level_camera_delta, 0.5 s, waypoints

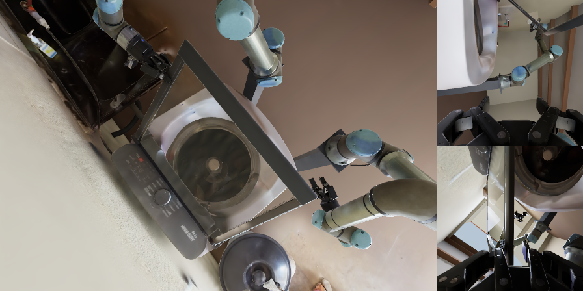R -175 828 408, 74 26 -62, 38 61 70, 35. L 453 1140 57, -43 -5 90, 13 -99 1, 88. Camera 1806, 0 98 18, 100 0 0

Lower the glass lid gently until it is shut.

R519518516496496507499 L500500500
